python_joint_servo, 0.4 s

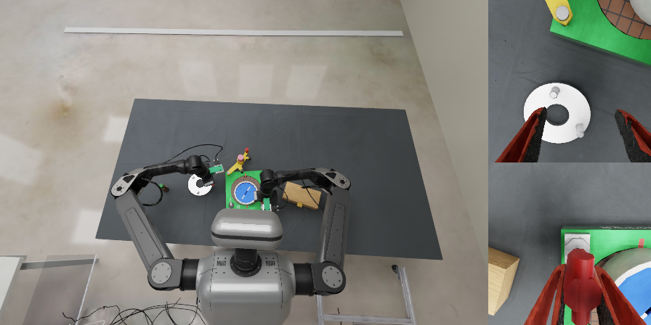R joints 29 158 -60 -1 -91 -84, 309 -85 128, -20 -1 -98, -6 100 0, 22. L joints -32 140 -62 11 77 -9, 413 190 142, 7 -16 -99, -93 -36 0, 59. Camera 78 5 1225, 37 1 -93, 3 -100 0
right.servo_j([0.501, 2.751, -1.039, -0.022, -1.589, -1.471])
right.gripper.move(0.022)
left.servo_j([-0.567, 2.440, -1.083, 0.197, 1.349, -0.149])
left.gripper.move(0.059)

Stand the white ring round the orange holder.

right.servo_j([0.497, 2.749, -1.049, -0.021, -1.585, -1.481])
right.gripper.move(0.001)
